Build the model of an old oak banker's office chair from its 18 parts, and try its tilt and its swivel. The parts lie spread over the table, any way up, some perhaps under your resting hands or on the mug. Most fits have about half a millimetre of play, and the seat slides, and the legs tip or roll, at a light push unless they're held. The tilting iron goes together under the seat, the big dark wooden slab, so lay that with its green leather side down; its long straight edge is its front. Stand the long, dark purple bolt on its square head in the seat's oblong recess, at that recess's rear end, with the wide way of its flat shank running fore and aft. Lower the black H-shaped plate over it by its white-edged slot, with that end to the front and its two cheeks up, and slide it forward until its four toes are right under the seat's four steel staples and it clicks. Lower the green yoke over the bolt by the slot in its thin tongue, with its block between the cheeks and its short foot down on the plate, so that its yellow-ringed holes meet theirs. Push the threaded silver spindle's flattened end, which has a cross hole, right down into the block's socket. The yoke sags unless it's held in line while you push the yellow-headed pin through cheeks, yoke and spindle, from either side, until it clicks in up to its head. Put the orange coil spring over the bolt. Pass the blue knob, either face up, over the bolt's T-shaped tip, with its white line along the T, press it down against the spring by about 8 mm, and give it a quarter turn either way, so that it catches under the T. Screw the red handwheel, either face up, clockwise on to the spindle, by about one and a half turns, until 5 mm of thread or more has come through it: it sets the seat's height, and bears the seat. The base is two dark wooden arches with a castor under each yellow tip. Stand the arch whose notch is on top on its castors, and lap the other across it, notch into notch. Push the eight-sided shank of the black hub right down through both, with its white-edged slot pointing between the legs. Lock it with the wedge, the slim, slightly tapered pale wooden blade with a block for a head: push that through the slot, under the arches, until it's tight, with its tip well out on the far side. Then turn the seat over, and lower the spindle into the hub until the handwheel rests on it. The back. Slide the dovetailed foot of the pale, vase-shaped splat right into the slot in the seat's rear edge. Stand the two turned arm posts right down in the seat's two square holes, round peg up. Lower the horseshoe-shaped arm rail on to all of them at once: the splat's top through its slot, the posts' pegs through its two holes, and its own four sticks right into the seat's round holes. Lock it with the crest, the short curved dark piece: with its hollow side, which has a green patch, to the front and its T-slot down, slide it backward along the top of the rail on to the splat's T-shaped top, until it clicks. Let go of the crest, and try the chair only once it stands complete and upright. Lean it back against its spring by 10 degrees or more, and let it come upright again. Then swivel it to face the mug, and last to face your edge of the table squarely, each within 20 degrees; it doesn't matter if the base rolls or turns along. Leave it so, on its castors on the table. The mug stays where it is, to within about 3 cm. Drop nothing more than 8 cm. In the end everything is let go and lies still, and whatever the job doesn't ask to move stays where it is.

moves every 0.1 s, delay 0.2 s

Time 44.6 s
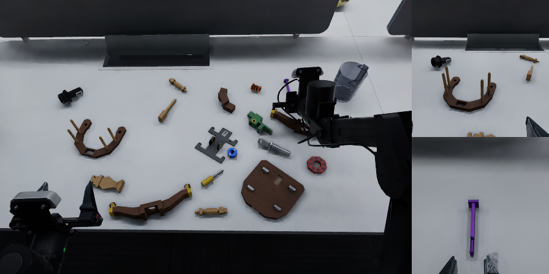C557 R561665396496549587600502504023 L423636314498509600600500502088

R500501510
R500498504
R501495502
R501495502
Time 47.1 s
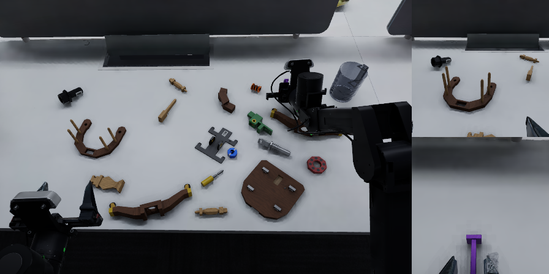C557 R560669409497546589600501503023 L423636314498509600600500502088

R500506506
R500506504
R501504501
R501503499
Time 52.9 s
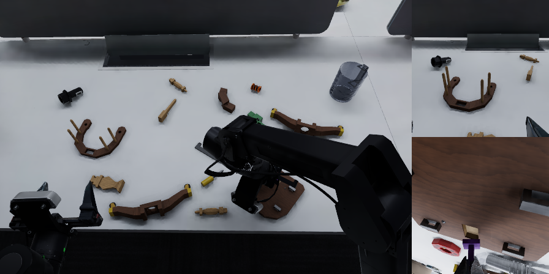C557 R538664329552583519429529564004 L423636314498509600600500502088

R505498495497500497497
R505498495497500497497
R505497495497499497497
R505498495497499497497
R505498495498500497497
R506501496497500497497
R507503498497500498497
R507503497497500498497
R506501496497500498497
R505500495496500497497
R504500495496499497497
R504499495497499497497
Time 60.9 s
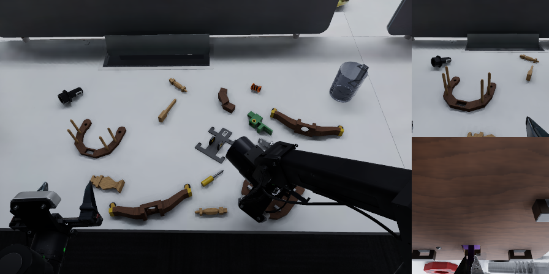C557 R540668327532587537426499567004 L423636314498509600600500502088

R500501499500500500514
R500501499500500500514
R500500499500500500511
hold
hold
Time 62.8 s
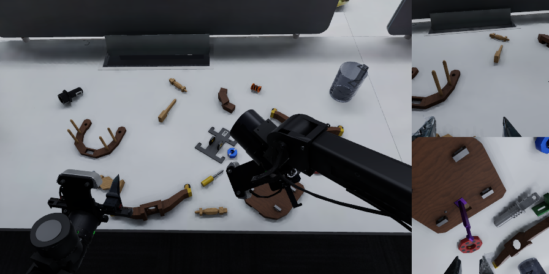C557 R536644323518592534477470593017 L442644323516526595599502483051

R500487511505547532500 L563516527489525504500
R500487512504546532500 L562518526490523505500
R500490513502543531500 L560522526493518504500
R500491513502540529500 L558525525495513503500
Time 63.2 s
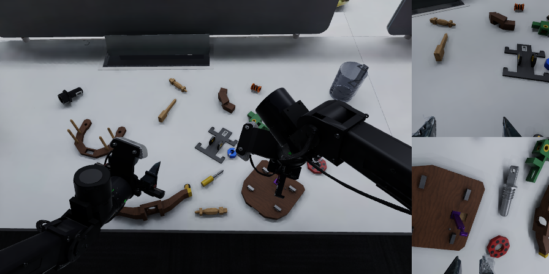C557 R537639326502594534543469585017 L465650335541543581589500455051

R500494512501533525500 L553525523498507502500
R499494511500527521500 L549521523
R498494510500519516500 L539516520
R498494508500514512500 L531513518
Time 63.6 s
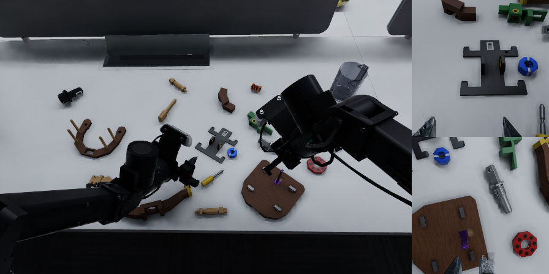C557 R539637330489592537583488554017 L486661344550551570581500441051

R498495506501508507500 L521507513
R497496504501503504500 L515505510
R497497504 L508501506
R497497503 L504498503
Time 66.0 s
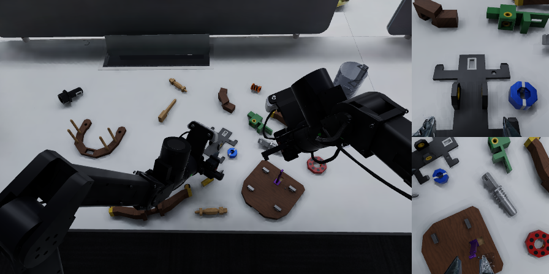C557 R538635332483591538592500540017 L498668351550550570581501442051

L507500510
L506503508
L504504506
L502503505
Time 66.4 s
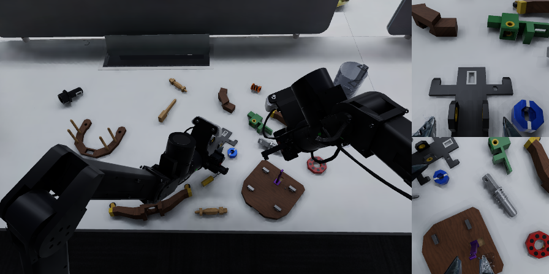C557 R538635332483591539592500540017 L501668355551549571582500442051

L503502505
L504502505
L504502506
L503502505
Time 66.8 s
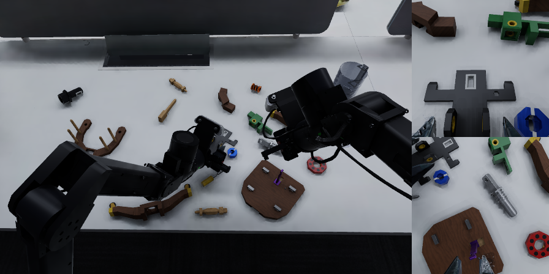C557 R538635332483591539592500540017 L503670357550549571582500442051

L501501503
hold
hold
hold
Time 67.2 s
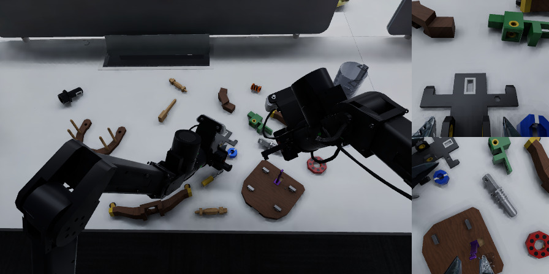C557 R538635332483591539592500540017 L503671358550549571582500442051

L500499500500500499460
L500499500500500499460
L501499500500500500462
L501499500500500500468
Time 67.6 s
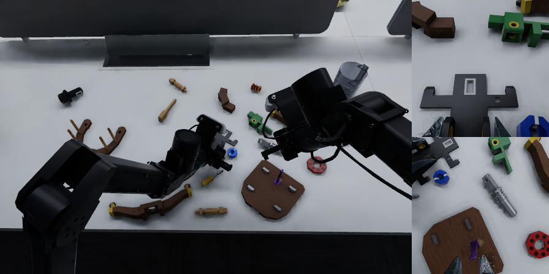C557 R538635332483591539592500540017 L504671359550549571582499442035

L500499500500500500468
L500499500500500500467
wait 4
R508500506500502500500 L499490500
R515500512501503500500 L499480500
R530500522501509499500 L505467494501501499490
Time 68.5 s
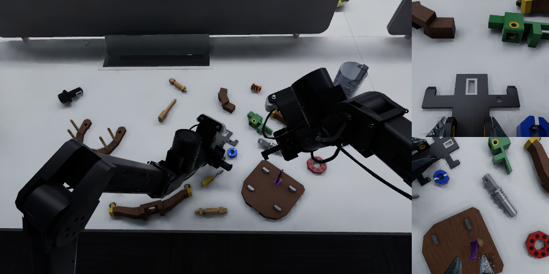C557 R538635333483591539592500539017 L503671358550550571582499442033

R539500529500513499500 L511459488501502499490
R545500532500517500500 L523458471500504500490
R545500531500518500500 L532460458500505500490
R537499526500514500500 L538466448500505500490
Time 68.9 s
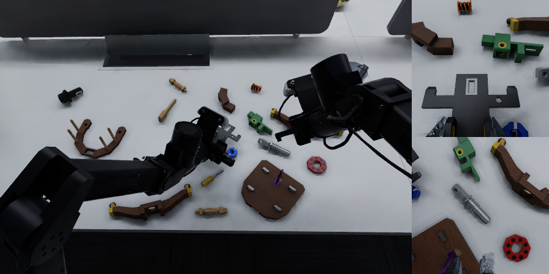C557 R550635342489590541596500526017 L506659355551549570581499441033

R531500522500511500500 L539470446500504500490
R522501514499506499500 L537478449500503500490
R517501509499504499500 L536483451501502499490
R509500503 L529494460
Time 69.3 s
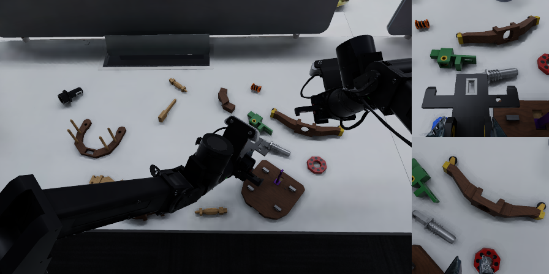C557 R563635353495590543600501509017 L521647336557550566576500435033

R504500500 L525500466
L515507481
R501501498 L507512492
R500501498 L503507499
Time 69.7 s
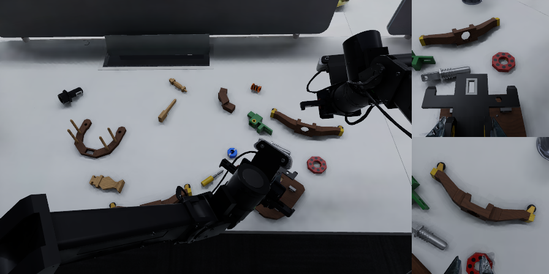C557 R566635355497590543600500506017 L533645321559549565574500433033

L501502501
L501498501
hold
hold
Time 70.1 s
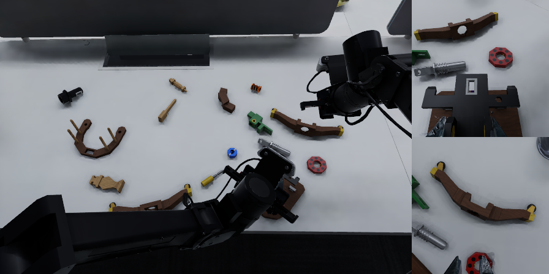C557 R566635355497590543600500506017 L534648320558549565575501434033

L501502501
L500506501500500500490
L500507500
L500507500
L500506500499500499490
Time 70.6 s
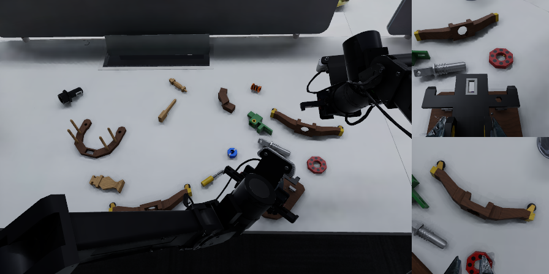C557 R566635354497590542600500506017 L534649320558549566575501434033

L500505500
L501502500
hold
hold
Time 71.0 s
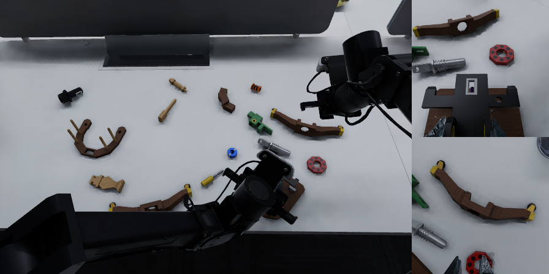C557 R566635354497591542600500507017 L534651320557549566575500434033

L501503500
L501504500
L500505500
L500505499
L500505499
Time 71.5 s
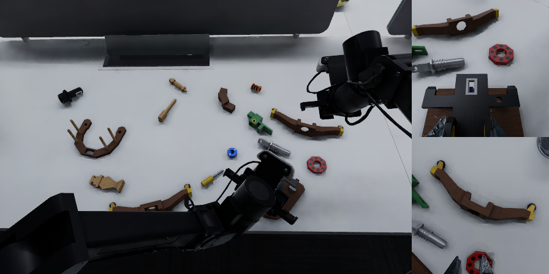C557 R566635354497591542600500507017 L535651320558549566575500434033

L500505500
L500503500
L500502499
hold
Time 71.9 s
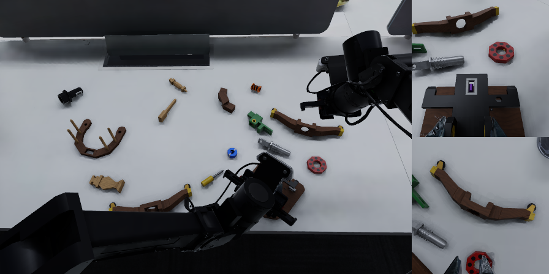C557 R566635354497591542600500507017 L535653320558549565575500434033

hold
L500508500
L500515500
L500521500
L501520500
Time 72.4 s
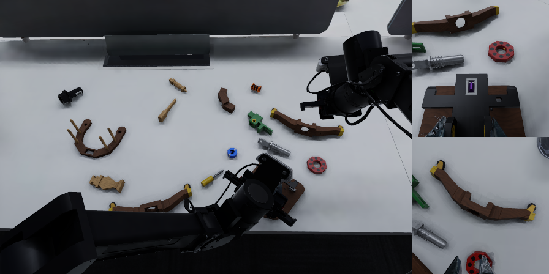C557 R566635354497591542600500507017 L535655320558549565575500434033

L501511500
L501509500
L501510501
L500513500
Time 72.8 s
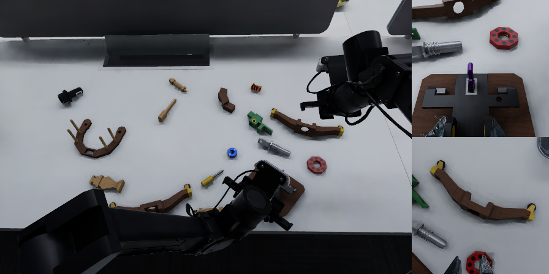C557 R566635354497591542600500507017 L534661320558549565575500434033

L499509500
L500506500
L501506500
L500508499
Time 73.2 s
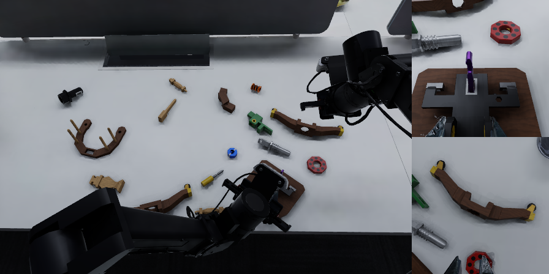C557 R566635354497591542600500507017 L534665320558549565575499434033

L500506499
L500505500
L500506500
L500505500
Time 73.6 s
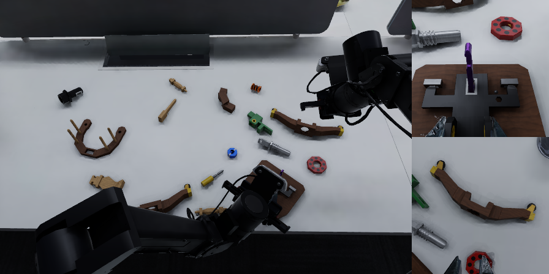C557 R566635354497591542600500507017 L534667320558549565575499434033

L500503499
hold
hold
L502500502
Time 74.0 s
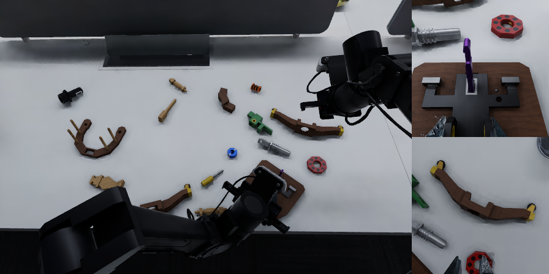C557 R566635354497591542600500507017 L534668320558549565575499434033

L503500504
L503500503
L502501501
hold
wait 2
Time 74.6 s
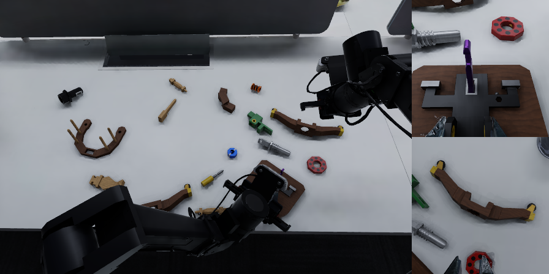C557 R566635354497591542600500507017 L535668321558549565575499434033

hold
hold
L500500500501500501514
L500500500501500501512
L499500500500500500510
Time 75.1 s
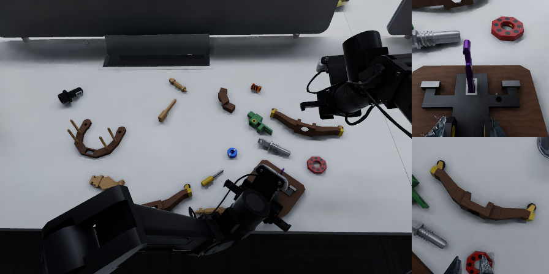C557 R566635354497591542600500507017 L535668321558549565575499434033

hold
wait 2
L499491500
L499481500
L498471500
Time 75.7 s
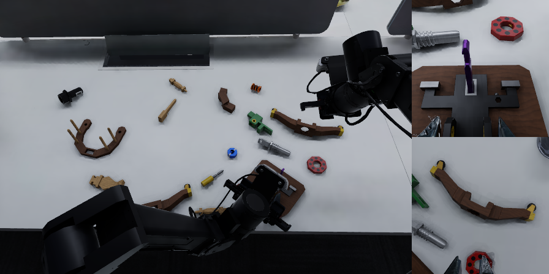C557 R566635354497591542600500507017 L535668321558549565575499434043

L497465501
R494500491496493499540 L478469504499501503500
R488500482492488498540 L459474505497502507500
R481503472484474496536 L442486508493503512500
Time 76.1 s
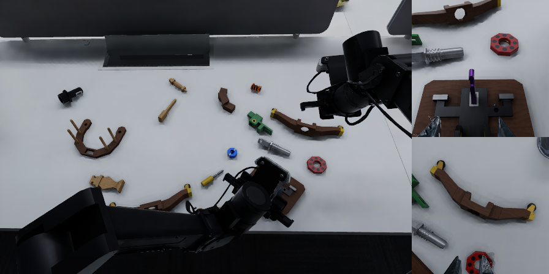C557 R566635354497591542600500507023 L534658321558549565575499434043

R478507467477463494517 L437497506489505515500
R475523460472455495507 L444504504488505514500
R474535455469451496500 L453504501489505511500
R475545458477463499500 L467503498492504506500
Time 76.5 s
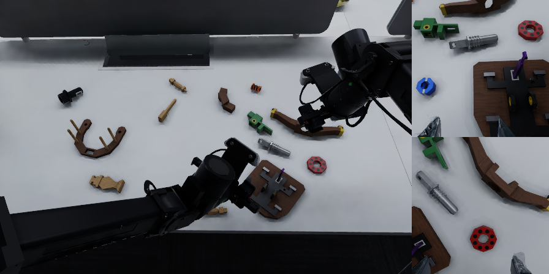C557 R560637345493598521592499540065 L514651325553561559573501432043

R477549463486477500500 L476501497495504504500
R482544473495490501500 L488501498498502502500
R484536483500496501500 L496501497
R488524491 L499501498
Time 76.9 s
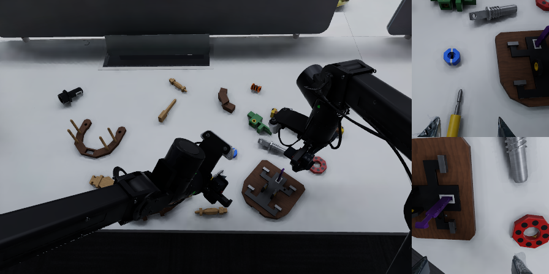C557 R552654329494599489568512572066 L502651325551569551571500430043

R491517494
R495508497
R497502499
hold
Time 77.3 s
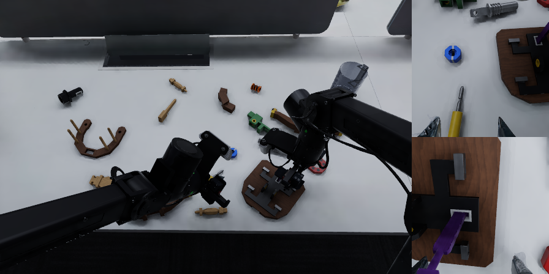C557 R548664325494599490566511574066 L501651325550570551571500430043

R499498499
R499498499
R499498499
R499498499
R499499498
R499499498
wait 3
R499505499
R498510499
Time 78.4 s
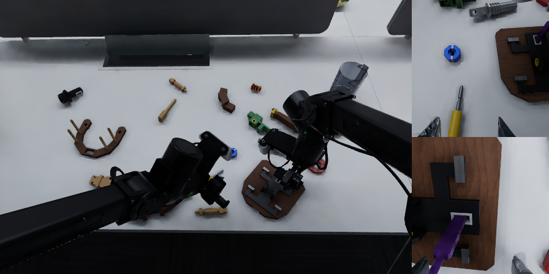C557 R548664325494599491566511574066 L501651325551570551571500429043

R498512499501500501500
R499509500
R499508501
R499508502
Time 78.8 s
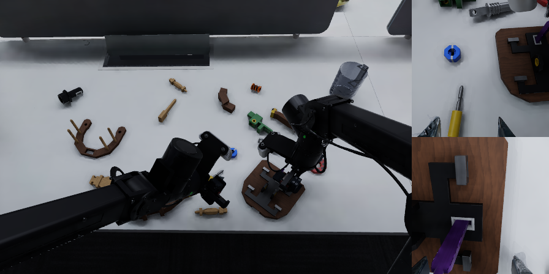C557 R548667324493599491566512574066 L501651325551570551571500429043

R499509500
R499510499
R499510500
R499507500
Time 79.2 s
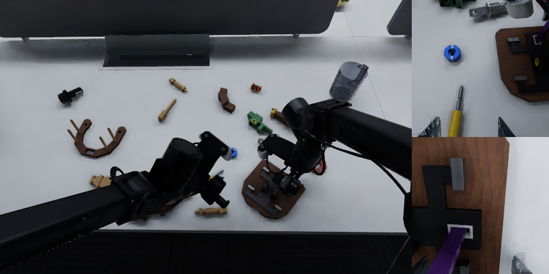C557 R547669324492599492566511574066 L501651325551570551571500429043

R499504500
R500503500
R500502500
R500502500
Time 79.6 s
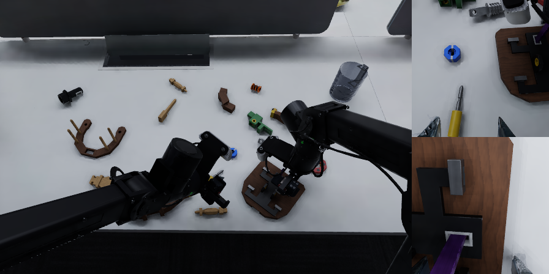C557 R547671324492599492566511574066 L501651325551570551571500429043

R500502500
R500502500
R500502500
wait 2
R500500500500500500460
R500500500500500500460
R502500501500500499460
